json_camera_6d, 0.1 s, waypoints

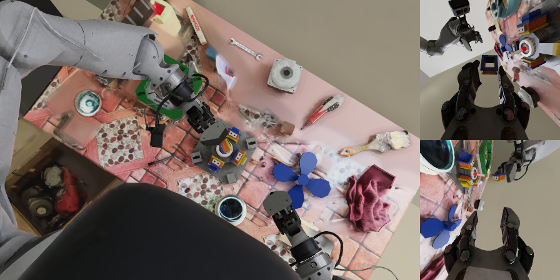R 142 129 913, -46 -81 36, -22 -29 -93, 52. L 19 -10 939, 66 72 20, 1 -28 96, 36. Camera 1078, 0 -15 -99
{"right": {"position": [0.142, 0.129, 0.913], "rotation": [-0.859, 0.510, 0.049, -0.224, -0.288, -0.931], "gripper": 0.052}, "left": {"position": [0.019, -0.010, 0.939], "rotation": [-0.748, 0.635, 0.193, 0.011, -0.278, 0.960], "gripper": 0.036}}

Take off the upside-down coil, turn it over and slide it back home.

{"right": {"position": [0.136, 0.121, 0.910], "rotation": [-0.877, 0.480, 0.012, -0.145, -0.240, -0.960], "gripper": 0.052}, "left": {"position": [0.028, -0.008, 0.938], "rotation": [-0.705, 0.696, 0.137, -0.001, -0.195, 0.981], "gripper": 0.000}}
